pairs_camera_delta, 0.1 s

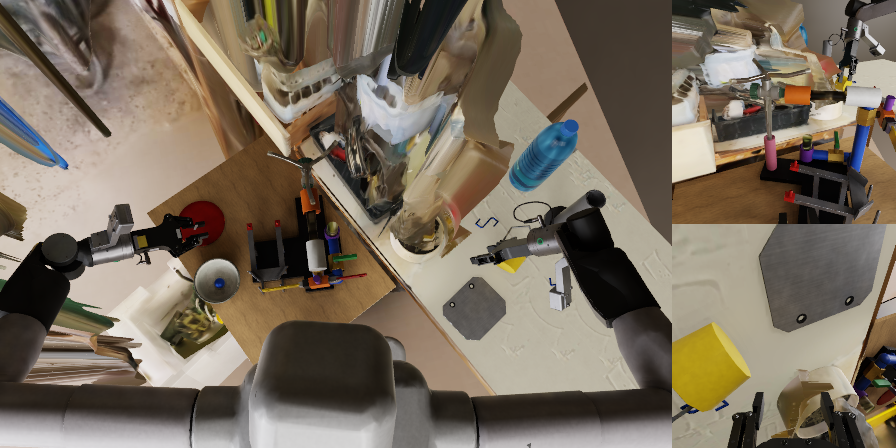R 329 67 1184, -51 18 84, -76 37 -54, 53. L -285 13 1126, 88 -18 43, 33 90 -28, 19. Camera 1223, 1 -30 -95

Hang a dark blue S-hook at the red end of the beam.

R: position x=+23 y=-39 z=+28 rotation rx=+3.5 ry=+9.3 rz=-11.3 grip=+1 | L: position x=+1 y=+0 z=+0 rotation rx=+0.1 ry=+0.1 rz=+0.2 grip=-1
